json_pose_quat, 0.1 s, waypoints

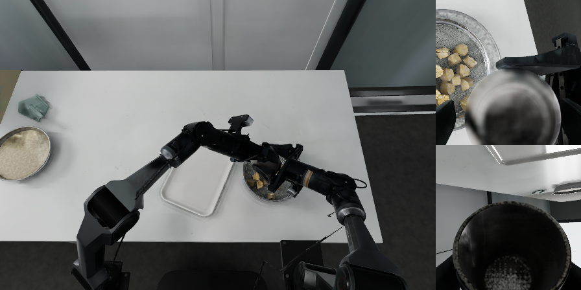R 309 -168 200, 52 78 -35, -80 59 12, 75. L 311 -161 199, -5 -78 -63, -31 -59 75, 93. Camera 22 -47 926, 41 2 -91, 1 -100 -1
{"right": {"position": [0.309, -0.168, 0.200], "rotation": [0.484, -0.339, 0.749, 0.301], "gripper": 0.075}, "left": {"position": [0.311, -0.161, 0.199], "rotation": [0.428, 0.890, -0.151, 0.047], "gripper": 0.093}}

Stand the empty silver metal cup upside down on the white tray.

{"right": {"position": [0.310, -0.168, 0.200], "rotation": [0.484, -0.335, 0.750, 0.301], "gripper": 0.033}, "left": {"position": [0.311, -0.168, 0.198], "rotation": [0.429, 0.889, -0.155, 0.047], "gripper": 0.039}}
